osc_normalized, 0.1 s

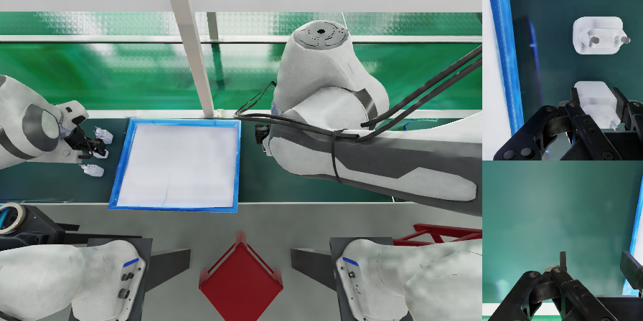R 322 -104 180, -1 0 -100, 2 100 0, 61. L 365 516 35, -1 0 -100, 5 100 0, 39. Camera 71 3 713, 36 -1 -93, 0 -100 0

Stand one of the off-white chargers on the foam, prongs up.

[0.000, 0.000, 0.000, 0.000, 0.000, 0.000, -0.38, -0.006, -0.073, 0.107, 0.000, 0.000, 0.000, 1.00]
